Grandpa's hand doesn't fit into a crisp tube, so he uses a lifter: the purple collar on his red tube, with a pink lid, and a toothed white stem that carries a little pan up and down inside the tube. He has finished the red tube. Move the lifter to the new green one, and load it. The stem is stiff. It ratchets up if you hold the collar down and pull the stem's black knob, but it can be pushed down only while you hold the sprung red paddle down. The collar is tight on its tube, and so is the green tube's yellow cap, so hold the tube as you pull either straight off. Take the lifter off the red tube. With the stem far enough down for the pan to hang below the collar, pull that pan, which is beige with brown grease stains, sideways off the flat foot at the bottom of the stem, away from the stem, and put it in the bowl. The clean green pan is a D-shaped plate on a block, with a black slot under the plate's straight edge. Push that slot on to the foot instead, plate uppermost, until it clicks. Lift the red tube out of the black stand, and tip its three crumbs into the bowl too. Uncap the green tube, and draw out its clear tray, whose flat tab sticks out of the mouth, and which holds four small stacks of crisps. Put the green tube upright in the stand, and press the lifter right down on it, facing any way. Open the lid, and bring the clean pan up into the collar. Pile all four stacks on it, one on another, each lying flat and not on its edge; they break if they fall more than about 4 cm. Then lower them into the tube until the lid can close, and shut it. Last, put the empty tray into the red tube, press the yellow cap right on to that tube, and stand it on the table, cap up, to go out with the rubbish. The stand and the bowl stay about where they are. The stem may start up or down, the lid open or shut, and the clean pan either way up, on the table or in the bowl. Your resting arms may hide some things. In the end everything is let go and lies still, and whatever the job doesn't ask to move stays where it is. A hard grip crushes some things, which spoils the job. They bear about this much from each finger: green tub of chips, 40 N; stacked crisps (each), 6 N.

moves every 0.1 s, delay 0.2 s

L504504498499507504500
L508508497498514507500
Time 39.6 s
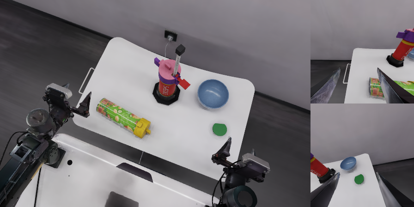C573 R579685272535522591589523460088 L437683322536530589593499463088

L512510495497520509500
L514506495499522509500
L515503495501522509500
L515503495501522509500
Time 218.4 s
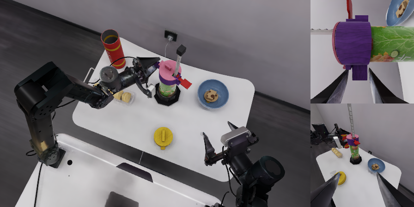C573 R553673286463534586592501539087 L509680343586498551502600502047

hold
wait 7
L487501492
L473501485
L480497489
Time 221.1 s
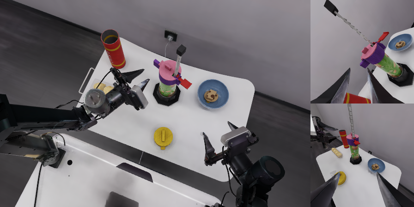C573 R553673286463534586592501539087 L498667325573507568541575449039

L504496497480493491500
L504496498480492490500
L505498499480492490500
L507498499480493490500
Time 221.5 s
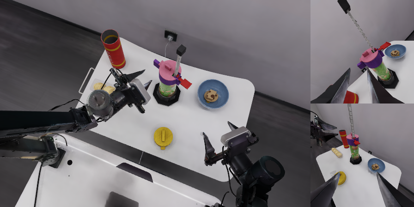C573 R553673286463534586592501539087 L500664323568515572554556437039

L508499501481493491500
L509500503481493491500
L510503505481493491500
L510506505482494492500
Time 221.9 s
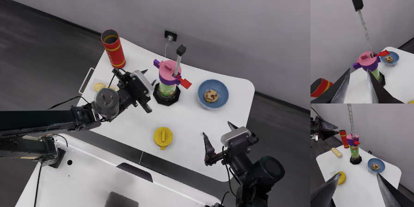C573 R553673286463534586592501539087 L503662323565523573565533432039

L508505504487495494500
L506505504490496496500
L506504505492496497500
L506504505492496497500
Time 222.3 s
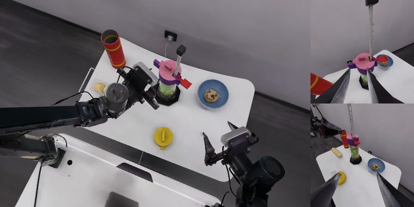C573 R553673286463534586592501539087 L506662325563531571572513431039

L506504505493497497500
L506504506493497497500
L504502504495498497500
L502502502497499499500
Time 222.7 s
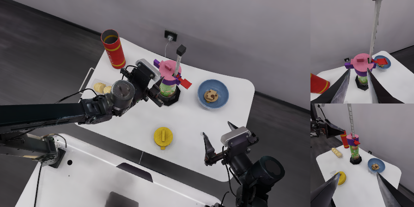C573 R553673286463534586592501539087 L508664327561535571574504433039

hold
hold
hold
hold
